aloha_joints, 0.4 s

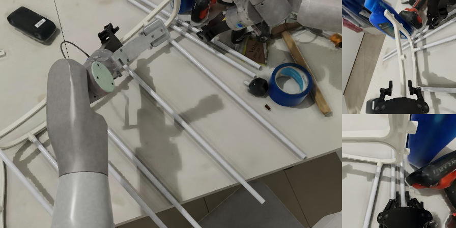R joints 44 41 -57 -78 74 44 -19, 573 -244 26, 56 15 -82, 24 -97 -1, 17. L joints -57 19 60 -60 6 9 -36, 638 -23 117, 54 -61 -58, -76 -6 -65, 41. Camera 191 195 800, 30 -25 -92, -64 -76 0
[-0.991, 0.337, 1.052, -1.055, 0.096, 0.152, -0.622, 0.59, 0.769, 0.712, -0.997, -1.356, 1.298, 0.776, -0.325, 0.25]

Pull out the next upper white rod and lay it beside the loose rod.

[-0.991, 0.384, 1.039, -1.135, 0.082, 0.191, -0.651, 0.60, 0.769, 0.760, -0.955, -1.447, 1.356, 0.829, -0.381, 0.25]
